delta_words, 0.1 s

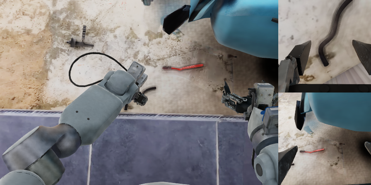R 282 958 274, -4 60 80, 100 2 3, 101. L -14 1284 313, 13 98 15, 84 -3 -54, 63. Camera 1338, 0 97 25, 100 0 0

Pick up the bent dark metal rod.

L left 8 down 32 near 9 tipnear 1 tipleft 2 close 6
